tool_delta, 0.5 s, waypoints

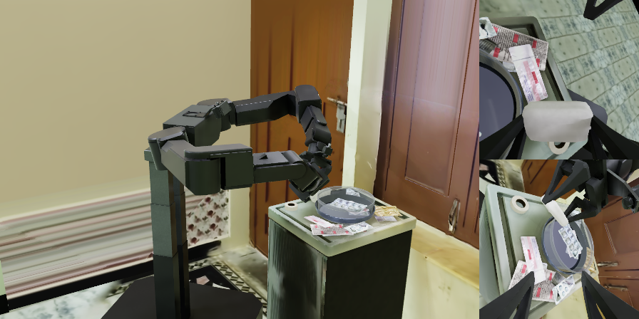R 224 649 1532, 30 53 79, 73 -66 17, 52. L 229 689 1663, -24 72 -65, -92 -39 -9, 61. Base. Camera 804, 0 34 94, 100 0 0

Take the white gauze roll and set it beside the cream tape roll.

R493497492507498501501 L489509510523465501495
